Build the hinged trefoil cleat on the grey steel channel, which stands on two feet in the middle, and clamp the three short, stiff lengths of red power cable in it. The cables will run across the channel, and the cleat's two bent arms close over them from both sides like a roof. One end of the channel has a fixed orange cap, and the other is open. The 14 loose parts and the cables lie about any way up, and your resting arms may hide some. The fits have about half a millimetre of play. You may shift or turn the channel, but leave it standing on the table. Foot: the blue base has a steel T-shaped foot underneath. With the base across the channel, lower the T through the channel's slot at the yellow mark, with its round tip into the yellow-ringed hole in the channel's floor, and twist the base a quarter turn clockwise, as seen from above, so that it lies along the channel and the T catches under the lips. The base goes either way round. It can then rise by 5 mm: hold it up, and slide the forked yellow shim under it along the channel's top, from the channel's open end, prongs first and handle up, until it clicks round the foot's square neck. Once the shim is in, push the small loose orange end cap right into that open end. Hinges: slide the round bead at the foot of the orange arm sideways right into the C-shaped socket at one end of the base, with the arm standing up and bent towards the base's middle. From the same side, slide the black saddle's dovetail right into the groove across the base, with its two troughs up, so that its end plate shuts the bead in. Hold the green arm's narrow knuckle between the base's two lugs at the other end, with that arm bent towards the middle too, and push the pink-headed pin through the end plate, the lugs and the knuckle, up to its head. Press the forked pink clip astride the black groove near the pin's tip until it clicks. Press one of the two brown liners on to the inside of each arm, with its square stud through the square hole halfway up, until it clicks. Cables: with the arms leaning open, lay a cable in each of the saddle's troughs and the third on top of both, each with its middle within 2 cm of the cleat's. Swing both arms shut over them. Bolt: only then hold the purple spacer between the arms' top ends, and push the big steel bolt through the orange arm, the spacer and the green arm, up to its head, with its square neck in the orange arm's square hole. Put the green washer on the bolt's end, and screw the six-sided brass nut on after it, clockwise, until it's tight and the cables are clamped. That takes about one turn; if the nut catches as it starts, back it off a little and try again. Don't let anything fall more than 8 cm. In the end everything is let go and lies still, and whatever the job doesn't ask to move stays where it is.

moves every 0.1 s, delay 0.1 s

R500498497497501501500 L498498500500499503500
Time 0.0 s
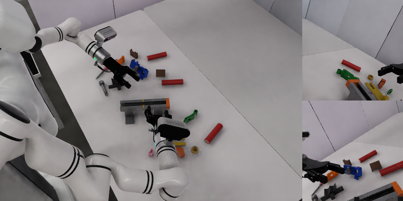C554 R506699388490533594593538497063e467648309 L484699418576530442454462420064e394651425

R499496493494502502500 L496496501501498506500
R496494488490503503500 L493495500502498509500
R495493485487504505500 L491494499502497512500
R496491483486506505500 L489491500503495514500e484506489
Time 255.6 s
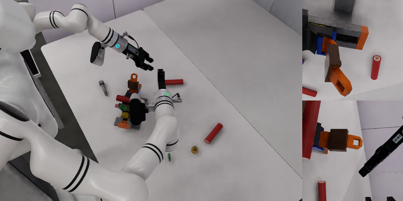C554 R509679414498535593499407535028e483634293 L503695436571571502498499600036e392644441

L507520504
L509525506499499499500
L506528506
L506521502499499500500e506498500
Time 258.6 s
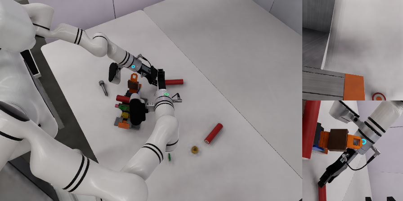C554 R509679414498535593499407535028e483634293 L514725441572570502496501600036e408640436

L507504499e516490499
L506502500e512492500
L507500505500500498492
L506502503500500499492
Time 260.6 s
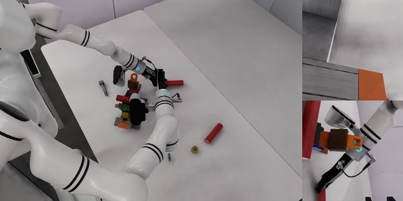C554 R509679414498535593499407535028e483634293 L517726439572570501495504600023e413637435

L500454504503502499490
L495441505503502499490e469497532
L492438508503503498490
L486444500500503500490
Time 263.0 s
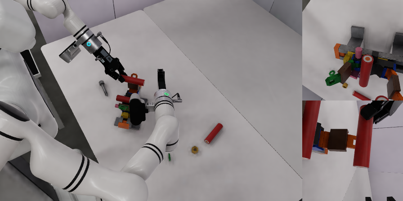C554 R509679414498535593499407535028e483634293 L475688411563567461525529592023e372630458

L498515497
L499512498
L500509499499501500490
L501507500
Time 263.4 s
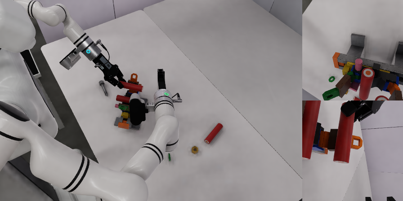C554 R509679414498535593499407535028e483634293 L474694410562567460525531592023e371633455

L502505500e499505495
L501505499e498506494
L500505499
L500505500
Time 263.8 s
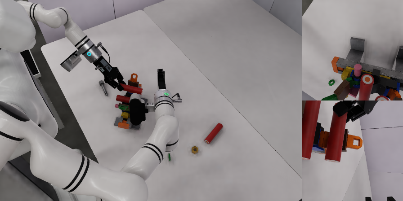C554 R509679414498535593499407535028e483634293 L474697410562567460525532591023e371635454

L501504500
hold
L502499500
L502498501
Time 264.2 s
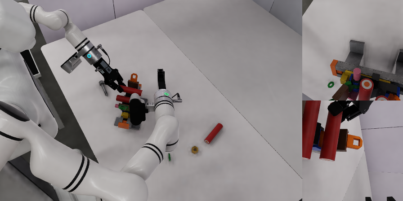C554 R509679414498535593499407535028e483634293 L474698410562567460525532591023e370635453

L502498501
L502498501
L502498501
L501498501
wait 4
R502503498499502503500 L501506500500499499490
R505505496498504506500 L502513500
R509507492497507508500 L500514499499498500490
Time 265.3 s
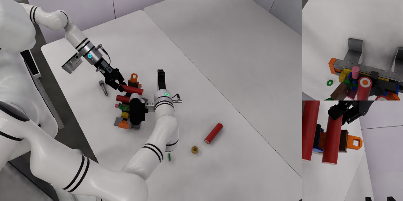C554 R510680413498537593505407537028e483633292 L475700410563566461525530592023e370636453

R512508490496509510500 L500510498
R513511488496511511500 L500506498500499500514
R515511487496512512500 L500503499500500500505
R515512486496513513510
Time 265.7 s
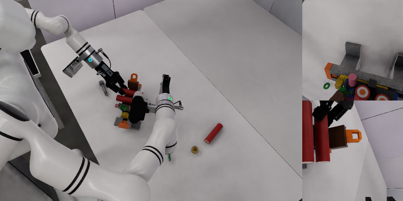C554 R514684409505542591527412539028e485630290 L475702410565566461524531592031e370638451

R517511486496514512510 L499502499
R515510487496513511506 L499502500
R516509488497513511500 L499501500
R516509488498514511500 L496498502
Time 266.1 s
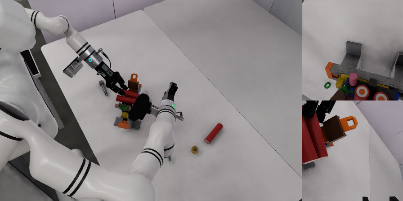C554 R519689403513548587548421537037e487626287 L475702410565566461524531592028e369637451

R515510488498514511500 L493496503
R515509488498514511500 L488490507
R516508488498514511500 L484485510
R516508488499514510500 L489490507
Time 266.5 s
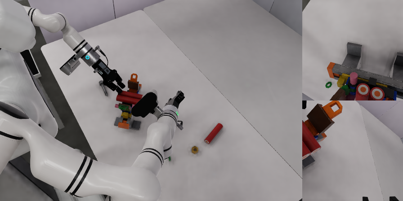C554 R524694398522554581569433527037e490622287 L472699411564566461524531592028e367636452

R516508489500515510500 L496498503
R514510488500515511500
R515509489500515510500
R516509489500516509500
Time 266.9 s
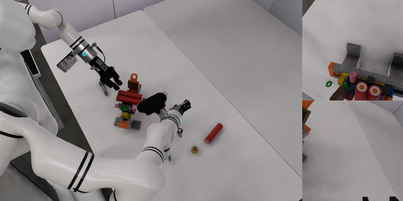C554 R530699392530559575584446510037e492618289 L470698413564566461524531592028e365634453

R515509489500516509500
R514509489501515509500
R514509489502516509500
R514512488502517509500
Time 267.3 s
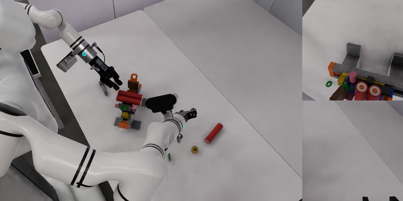C554 R537704386539564567590460485037e494616291 L470698413564566461524531592028e365634453

R512512489502516509500
R512511489502516509500
R513511489502517508500
R513511489503517507500
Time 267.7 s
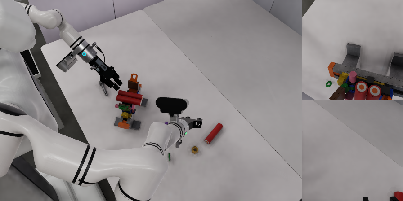C554 R543708381546567558588473462037e494617293 L470698413564566461524531592028e365634453

R512512489503517507500
R512513488504517508500
R511512489504516507500
R506508493502510504500
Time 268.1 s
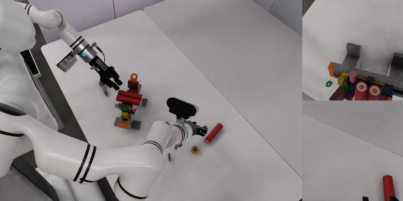C554 R548712376552569551580483442037e493620295 L470698413564566461524531592028e365634453

R504507494502508503500
R506507493502510504500
R506508492502510504500
R504505496502507502500
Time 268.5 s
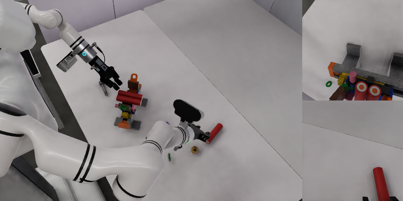C554 R551715373555571545571489430037e492622297 L470698413564566461524531592028e365634453

R503505497501506502500
R503506495501506502500
R504504496502506502500
R503505496502506502500
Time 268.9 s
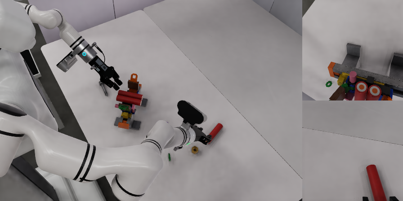C554 R552717372557571542566492425037e491624298 L470698413564566461524531592028e365634453

R502505496501505501500
R500503498
hold
hold
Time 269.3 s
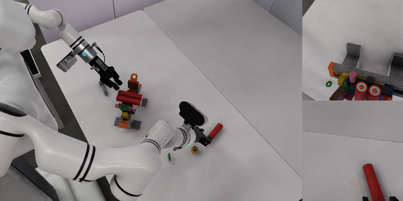C554 R553718371558571540562494422037e491625299 L470698413564566461524531592028e365634453

hold
R507505504
R513509509
R513509515499499500500
R510509516
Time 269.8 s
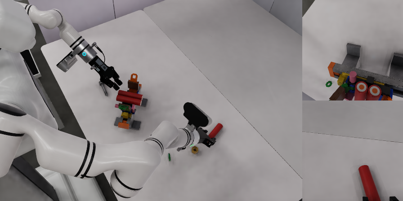C554 R558721372558572539561493421037e490626304 L470698413564566461524531592028e365634453

R509507515
R506507512
R504507510
R503506508
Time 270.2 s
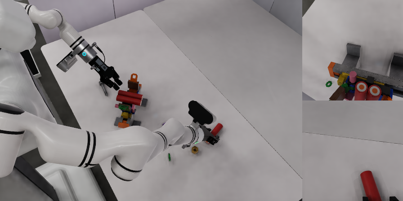C554 R562724375558571539561493421037e489628312 L470698413564566461524531592028e365634453

R502505508
R501502507
R501502507500499499492
R503504506500499499492
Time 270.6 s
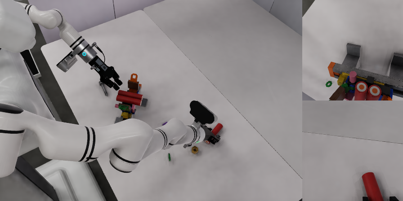C554 R564726376559571539561492421034e487629317 L470698413564566461524531592028e365634453

R501504506501499500495
R499501507501500500493
R499501504500500500494
R499500503500499500485
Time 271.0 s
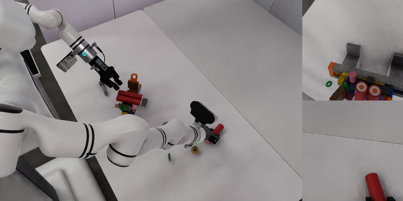C554 R564727377559571539561493421026e486631320 L470698413564566461524531592028e365634453

R499500503500499500486
R500499502500500500489
R500499502500500500489
R500499502500499500489
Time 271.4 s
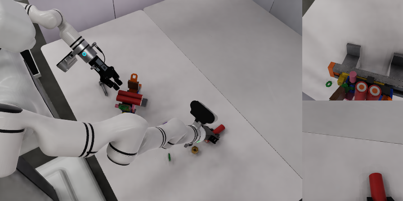C554 R564727378559571539561493421024e486631320 L470698413564566461524531592028e365634453

R500500501
hold
hold
hold
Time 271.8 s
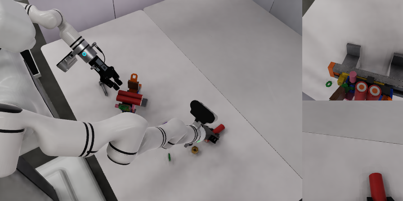C554 R564727378558571539562493421024e486631321 L470698413564566461524531592028e365634453

hold
hold
R499491500 L502492498499499501500
R498483500501501500490 L504483497
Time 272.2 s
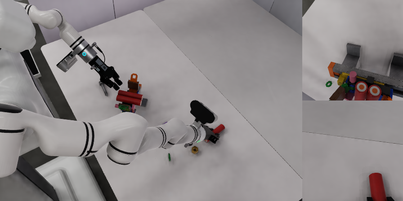C554 R563727379558571540562493422024e486630319 L470698413564566461523532592028e365634454

R494475495504503500490 L511473492499499502500
R486473491507505500490 L515468489499497504500
R473472492512506500490 L522462484499497504506
R465474490515508501490 L524461481498497505506
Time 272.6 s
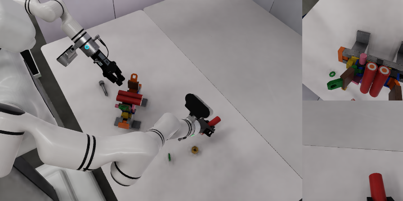C554 R555714381560566546558504419024e487630303 L475685409562569463514537592030e375631456

R459476490516508503490 L529461476497496505500
R458476491516508503490 L531463474497496506500
R464479492514507503490 L529470475498496506500
R468484495512505503490 L526478478498496505500
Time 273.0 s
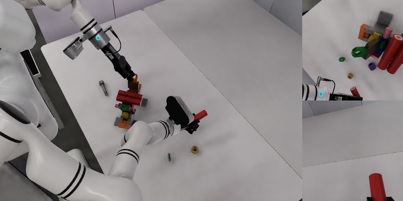C554 R538702380562556555550526417024e476637286 L487670401558573464502542591033e396627457

R471483496511505503490 L524482479498496505500
R471483497512505504490 L525486480498496505500
R471482497512504503490e460515485 L525489478497496505500
R471483497512504503490 L524492478497495506500
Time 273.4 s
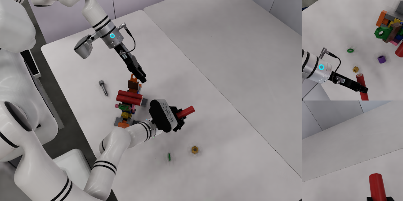C554 R526694381564548560544541420024e463643279 L497665394555577466492545589033e413621452

R471483498512504504490 L519499481498496505500
R474484498511503504490 L514505485498497503500
R478487498509502503490 L510508490499498503500e511504485
R482491497507502502490 L509507492499498502500
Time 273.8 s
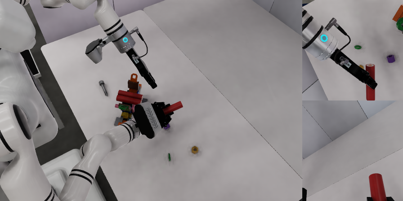C554 R517687381564541565540554426024e450646276 L503665389552579467485546587033e421619446

R491496498504502502490 L504504494
R492496498503501502490 L501502496
R491493499504501501490 L500501498
R491495499503501501490
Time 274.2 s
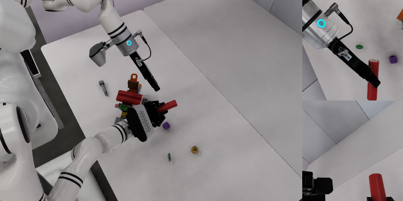C554 R512685381564538567538560429024e443647275 L505667387552579467483547587033e423620443

R493496499503501501490
R494496499
R494497499502501501490
R494496499503501501490
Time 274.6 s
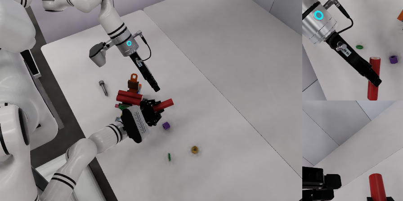C554 R509683381564536568536563432024e438647274 L505667387552579467483547587033e423620443

R494496499503501501490
R496498499
hold
hold
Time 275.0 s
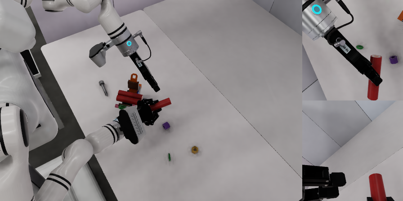C554 R507682381564535568535565433024e435647274 L505667387552579467483547587033e423620443

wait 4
L502508496499503502500
L504517492499505504500
L506520490498504504500
L506518489498504503500
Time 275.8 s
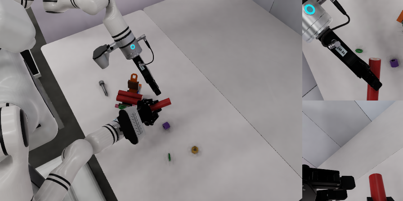C554 R507681381565535568535565433024e435647274 L507672385547581464486547587033e424621441

L504513491499503502500
L504510492
L504509494
L504508495
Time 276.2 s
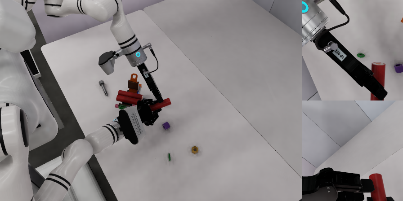C554 R507681381565535568535565433024e435647274 L508678382544581462487548587033e426621437

L504506496
L502503497
L502503498500500500495
L503505497500500500495
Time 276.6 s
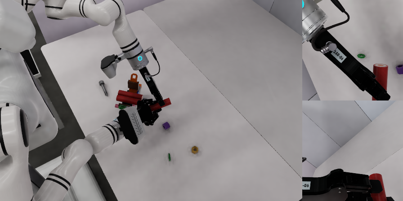C554 R507681381565535568535565433024e435647274 L509679381544581462487548587033e426622436

L503506497
L502504497500501500494
L502502498500500500494
L501500499500500500485
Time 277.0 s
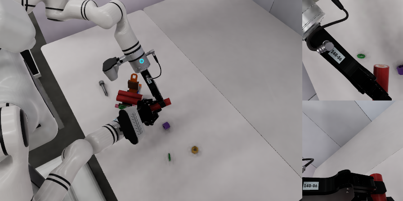C554 R507682381564535568535565433024e435647274 L510681380544581462487548587024e427623435

L501500499500500500487
L500500500500500500489
L500500500500500500489
L500500500500500500489
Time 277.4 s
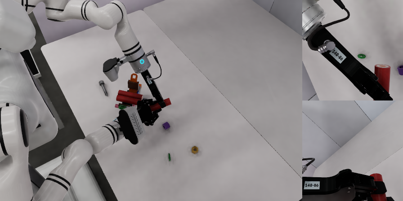C554 R507682381565535568535565433024e435647274 L511682380544581462486548587023e427623434

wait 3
R500500500500500500514
R500500500500500500508
hold
hold
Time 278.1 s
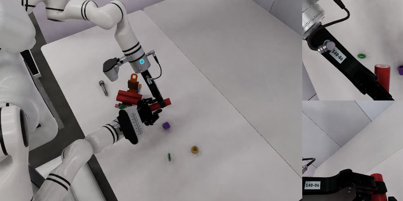C554 R507681381564535568535565433032e434647274 L511682380544581462487548587023e427623434

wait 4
R499499498
R497498497
R492497491 L499498501501501500490
R489495486 L497496503502502500490
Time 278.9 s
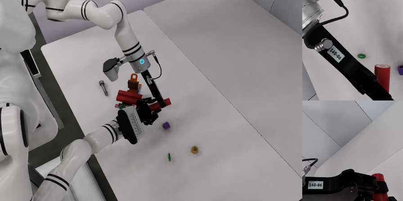C554 R506680380564535568535566433031e433646273 L510682380544581462486548587023e427622435

R486494481 L491494508507505501490
R483493479 L486493513510507503490
R490498486 L482496517512509503490
R497502494 L480500520514511504490
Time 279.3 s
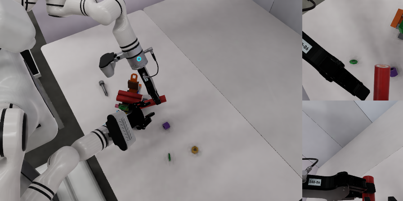C554 R500677374565535568535566433031e426642268 L505680385538587469494536593023e429618436

R500501498 L479504520514511505490
L480505520513511505490
L478510520513511506490
L479512520512511506490
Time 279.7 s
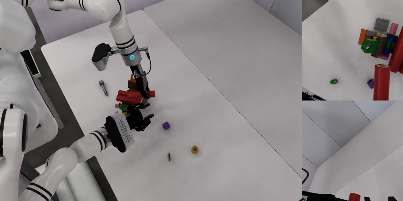C554 R500677373565535568535565433031e425641268 L495684393526595481508517598023e430614437

L488507512507507503490
L491507510506505503490
L488510511507506504490
L488510511506506504490
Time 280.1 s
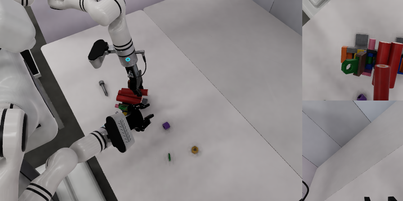C554 R500677373564535568535565433031e426641268 L490687397520597488516508598023e431613436

L492507507504505503490
L494507505503503502490
L495507503502503502490
L496507503502502502490
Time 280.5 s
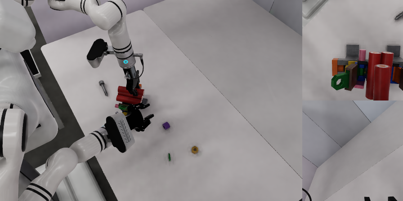C554 R500677373564535568535565433031e426641268 L487691400515599493522503597023e431613436

L496506503502502501490
L496505502502502501490
L496505503502502501490
L496506503502502501490
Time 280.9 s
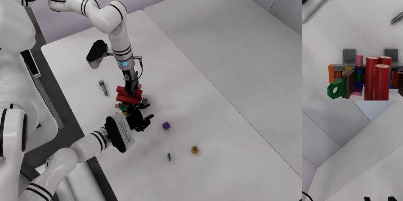C554 R500677373564535568535565433031e426641268 L485693402513599496525501597023e431613435

L498504502
L499502500
hold
hold
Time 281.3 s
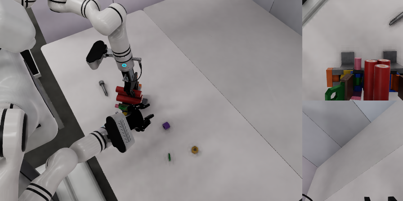C554 R500677373564535568535565433031e425640266 L484694402513599496526500597023e431614435

hold
R493500495501499503500 L500506500
R486499491502498505500 L501512500500500498490
R479504489504497509479 L500513500
R474508491505496513479 L499510499
R473512494505496515487 L500505499499500500514
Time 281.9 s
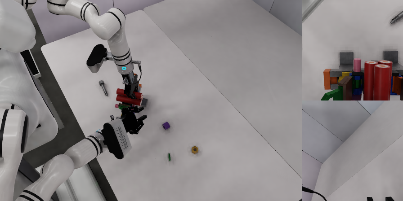C554 R492678370557538573528574439013e425636262 L485699402514599496526500597023e430616435

R473514499505496516500 L500502500500500500507
R474518503505496517500
R476519507505495517500
R478520512504495517500
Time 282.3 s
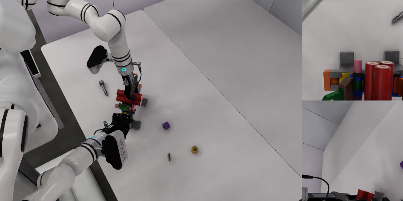C554 R482685371543544579510584447010e430632258 L485700402514599496526500597030e430617435

R480521516504495517500
R485522520503496516500 L500496500
R489523523502496515500 L499492500
R495515524502497510500 L497483502
